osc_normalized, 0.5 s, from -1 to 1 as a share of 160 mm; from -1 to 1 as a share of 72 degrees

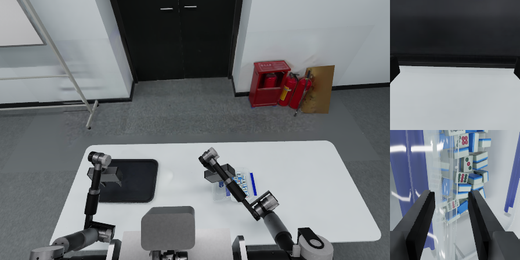R 475 -256 94, -2 -56 -83, -2 -83 56, 23. L 456 425 139, -3 1 -100, -2 -100 -1, 82. Camera -62 -64 1258, 63 0 -78, -2 -100 -2

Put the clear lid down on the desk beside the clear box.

[0.002, -0.009, -0.015, -0.001, -0.003, 0.001, 0.44, 0.000, 0.000, 0.000, 0.000, 0.000, 0.000, -1.00]
